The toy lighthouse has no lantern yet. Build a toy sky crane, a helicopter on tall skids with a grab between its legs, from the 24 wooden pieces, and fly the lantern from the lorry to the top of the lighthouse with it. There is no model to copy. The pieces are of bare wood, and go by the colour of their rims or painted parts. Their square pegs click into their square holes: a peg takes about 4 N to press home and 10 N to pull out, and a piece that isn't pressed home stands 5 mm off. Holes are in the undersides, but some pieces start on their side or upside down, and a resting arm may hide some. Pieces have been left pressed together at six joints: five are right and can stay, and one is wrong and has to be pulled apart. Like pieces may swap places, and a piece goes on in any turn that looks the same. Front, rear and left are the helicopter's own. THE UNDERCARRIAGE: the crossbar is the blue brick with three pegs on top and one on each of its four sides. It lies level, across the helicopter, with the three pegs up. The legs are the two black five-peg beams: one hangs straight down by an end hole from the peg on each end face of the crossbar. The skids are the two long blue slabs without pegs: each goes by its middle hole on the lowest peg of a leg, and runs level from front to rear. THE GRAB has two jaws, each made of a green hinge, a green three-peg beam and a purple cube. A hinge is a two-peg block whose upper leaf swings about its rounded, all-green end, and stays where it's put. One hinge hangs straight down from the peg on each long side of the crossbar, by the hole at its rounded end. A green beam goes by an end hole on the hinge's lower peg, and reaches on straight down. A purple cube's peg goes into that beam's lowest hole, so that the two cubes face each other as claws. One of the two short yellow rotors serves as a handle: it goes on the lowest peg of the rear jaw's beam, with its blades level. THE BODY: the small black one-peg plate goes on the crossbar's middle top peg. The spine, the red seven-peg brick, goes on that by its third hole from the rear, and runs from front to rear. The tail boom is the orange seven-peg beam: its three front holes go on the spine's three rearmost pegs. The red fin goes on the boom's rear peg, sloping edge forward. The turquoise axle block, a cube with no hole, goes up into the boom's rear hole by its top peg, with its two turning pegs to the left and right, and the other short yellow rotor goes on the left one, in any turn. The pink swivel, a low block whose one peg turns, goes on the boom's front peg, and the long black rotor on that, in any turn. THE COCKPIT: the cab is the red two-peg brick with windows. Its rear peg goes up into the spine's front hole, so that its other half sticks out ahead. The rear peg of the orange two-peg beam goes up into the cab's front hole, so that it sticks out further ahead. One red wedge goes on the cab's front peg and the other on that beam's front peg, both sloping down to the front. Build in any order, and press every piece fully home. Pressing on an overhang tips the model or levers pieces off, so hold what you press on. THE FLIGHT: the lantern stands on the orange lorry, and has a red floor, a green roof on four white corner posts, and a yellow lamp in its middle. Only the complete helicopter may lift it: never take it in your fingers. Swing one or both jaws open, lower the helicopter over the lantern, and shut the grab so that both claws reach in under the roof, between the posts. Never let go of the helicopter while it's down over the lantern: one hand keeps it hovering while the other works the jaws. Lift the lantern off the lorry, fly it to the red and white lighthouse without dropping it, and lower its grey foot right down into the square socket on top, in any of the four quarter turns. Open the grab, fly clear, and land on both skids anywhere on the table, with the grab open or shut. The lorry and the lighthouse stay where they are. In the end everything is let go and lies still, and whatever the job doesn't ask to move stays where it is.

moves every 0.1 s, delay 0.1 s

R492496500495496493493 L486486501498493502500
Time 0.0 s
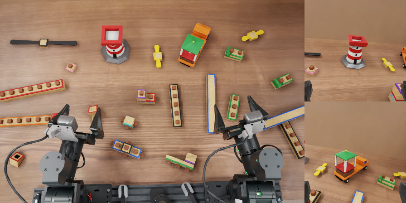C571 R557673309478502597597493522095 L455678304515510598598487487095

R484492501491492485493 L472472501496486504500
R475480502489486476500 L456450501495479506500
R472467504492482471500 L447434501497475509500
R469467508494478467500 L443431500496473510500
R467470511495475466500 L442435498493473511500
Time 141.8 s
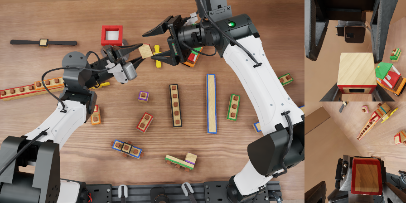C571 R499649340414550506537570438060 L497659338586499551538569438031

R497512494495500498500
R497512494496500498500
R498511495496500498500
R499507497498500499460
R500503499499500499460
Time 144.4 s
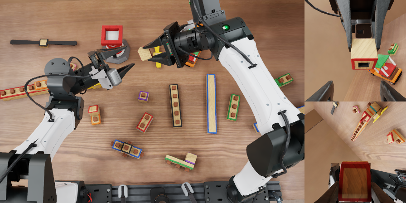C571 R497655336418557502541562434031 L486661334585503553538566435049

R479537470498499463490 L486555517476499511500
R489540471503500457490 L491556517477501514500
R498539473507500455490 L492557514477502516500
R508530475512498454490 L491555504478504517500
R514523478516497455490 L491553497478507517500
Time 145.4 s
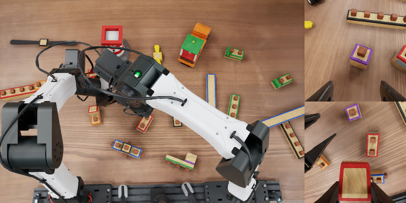C571 R490678307494599511587510452031 L480706324577562511517496402049

R520569497508499482490 L496516500499504503500
R518556496506500487490 L498503504
R516545497504500490490 L499501505
R512527499503501493490 L499501505
R511515499502501493490 L499501505
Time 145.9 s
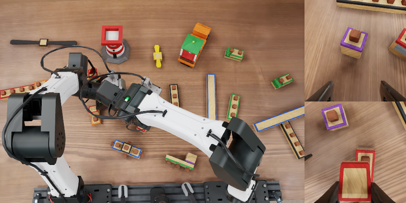C571 R493701306507598518589503454031 L479711323575565506513494401049

R508509499502501494490 L499501503
R507508499501500495490 L499502501
R507508499501500495490
R507509499501500495490
R506507499501500496490
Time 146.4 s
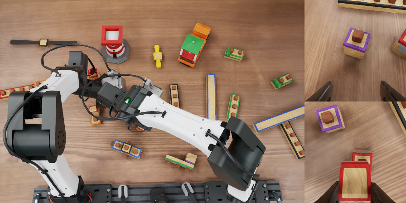C571 R494702306509598519589501454031 L479711324575565505512494401049

R504506500500501497490
R502504500
R501502500
hold
hold
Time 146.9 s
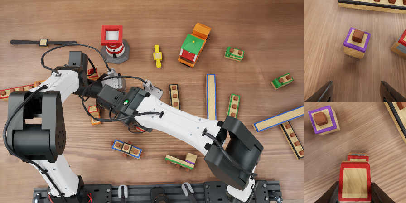C571 R495704306512597520589499454031 L479711324575565505512494401049

hold
R503502500499501500490
R506505500498503501490
R506506500498503501490
R503506500
R501503501
R501502501
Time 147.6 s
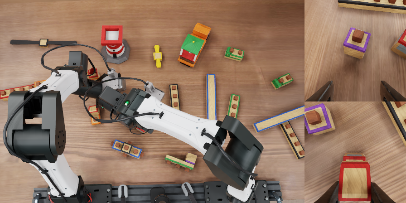C571 R496706306513597519588498453031 L479711324575565505512494401049

hold
hold
R501502501
R501503501
R501503501
hold
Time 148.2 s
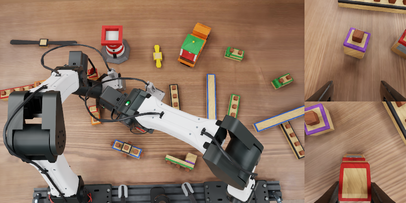C571 R496706306512597519588498452031 L479711324575565505512494401049

hold
hold
hold
hold
hold
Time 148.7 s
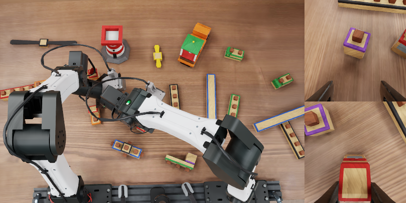C571 R497707306512598518587498451031 L479711324575565505512494401049

hold
hold
R501508496
R502517493499500499490
R506524486495501496490
